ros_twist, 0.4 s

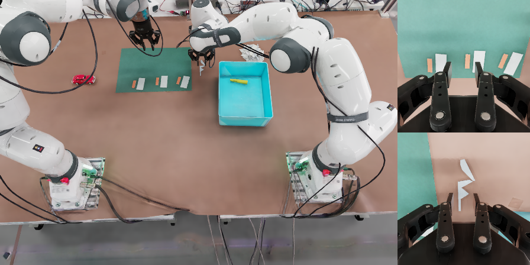R 572 -47 47, -1 0 -100, -1 -100 0, 34. L 555 205 185, 0 0 -100, -1 -100 0, 36. Camera -305 -22 1028, 43 0 -90, -3 -100 -2

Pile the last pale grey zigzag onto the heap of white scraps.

right_twist: {linear: {x: -0.001, y: -0.001, z: -0.004}, angular: {x: 0.00, y: 0.00, z: 0.00}}
right_gripper: {position: 0.035}
left_twist: {linear: {x: 0.001, y: 0.000, z: 0.001}, angular: {x: 0.00, y: 0.00, z: 0.00}}
left_gripper: {position: 0.036}
